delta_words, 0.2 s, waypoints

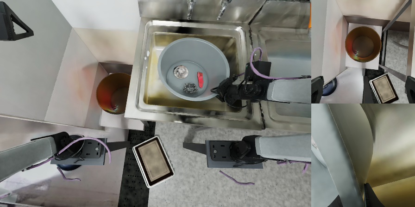R 268 573 218, -37 86 34, 54 50 -68, 12. L -357 249 249, 2 88 48, 100 -2 1, 90. Camera 712, -1 96 27, 100 1 0

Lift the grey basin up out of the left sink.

R right 7 down 20 tipaway 2 cw 1 tipright 3 close 12 L right 0
